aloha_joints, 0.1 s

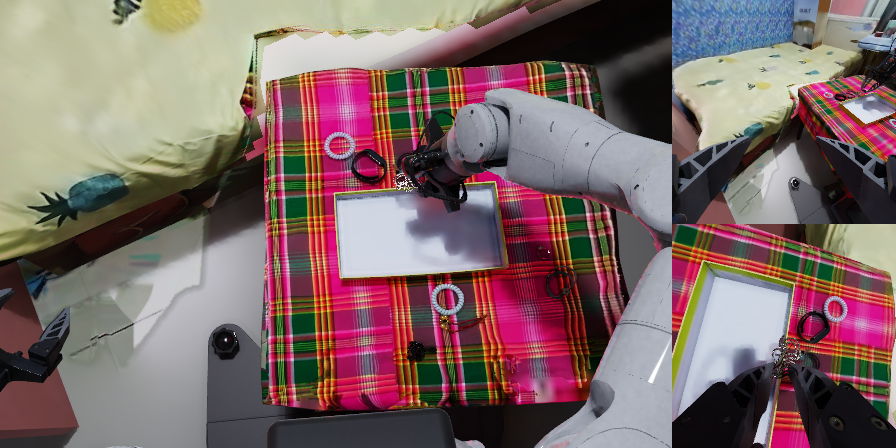R joints -1 -55 -44 -77 43 4 32, 453 -156 86, 7 32 -95, 98 14 12, 22. L joints 133 -73 -149 -120 -13 28 -69, 256 403 261, 75 -33 -57, -38 -92 3, 79. Camera 86 14 1169, 27 -2 -96, -8 -100 0
[2.315, -1.270, -2.596, -2.097, -0.232, 0.494, -1.206, 1.00, -0.025, -0.965, -0.768, -1.344, 0.757, 0.075, 0.561, 0.28]

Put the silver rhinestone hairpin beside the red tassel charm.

[2.315, -1.270, -2.596, -2.097, -0.232, 0.494, -1.206, 1.00, -0.120, -1.052, -0.662, -1.117, 0.775, 0.077, 0.619, 0.00]
